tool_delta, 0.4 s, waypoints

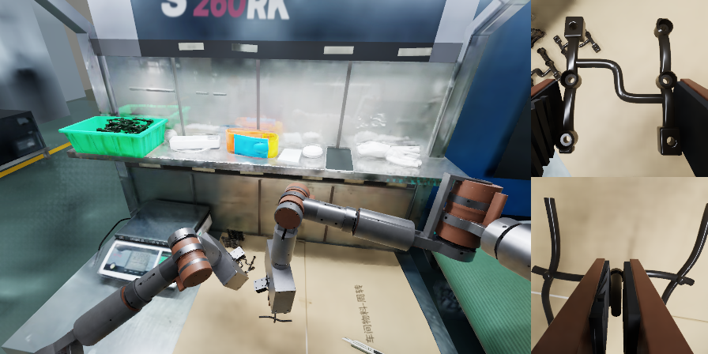R 27 590 428, -8 99 7, -12 -8 99, 6. L -80 589 524, 29 83 48, 65 20 -74, 55. Base. Camera 714, 0 47 88, 100 -1 0

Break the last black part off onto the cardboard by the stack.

R448420494501484485494 L526452549511493457459
